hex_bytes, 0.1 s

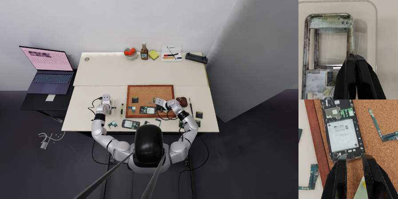R 57 939 385, -62 76 16, 26 0 97, 19. L -320 955 412, -10 85 51, 99 5 12, 1. Camera 1002, -1 90 44, 100 1 0

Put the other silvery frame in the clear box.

800800800800800800C137ED801821800800800FFF
